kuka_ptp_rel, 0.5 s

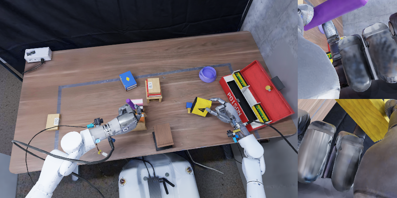R joints -75 -6 25 -85 0 30 33, 471 -288 109, 43 89 -15, -86 45 22, 28, tips -52 -147 238, -49 -184 239, -25 -147 137, -3 -149 134, 15 -155 126. L joints 66 62 9 -125 119 -11 36, 480 87 230, 94 -25 -25, -14 -92 38, 13, tips -66 156 224, -70 181 226, -35 153 129, -16 156 127, 5 164 120. Camera 117 77 1038, 43 -8 -90, -18 -98 0

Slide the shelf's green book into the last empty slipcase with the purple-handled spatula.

R: PTP_REL {A1 0.36, A2 -3.03, A3 0.08, A4 4.26, A5 -1.26, A6 0.10, A7 -2.68}
R: GRIP(0.0)
L: GRIP(0.0)
